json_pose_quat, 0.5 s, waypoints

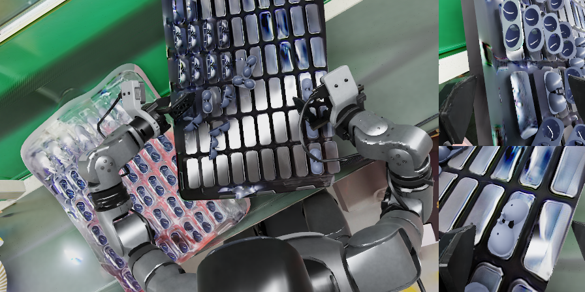R 297 -172 147, 76 26 -59, 21 -96 -16, 80. L 378 95 156, 48 -69 -55, -33 -72 61, 80. Camera 137 -50 864, 16 13 -98, -31 -94 -18
{"right": {"position": [0.297, -0.172, 0.147], "rotation": [0.118, -0.891, -0.062, -0.435], "gripper": 0.080}, "left": {"position": [0.378, 0.095, 0.156], "rotation": [0.369, 0.877, -0.063, 0.301], "gripper": 0.080}}

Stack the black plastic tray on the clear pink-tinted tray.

{"right": {"position": [0.307, -0.136, 0.148], "rotation": [0.143, -0.888, -0.073, -0.430]}, "left": {"position": [0.372, 0.118, 0.159], "rotation": [0.386, 0.870, -0.065, 0.299]}}
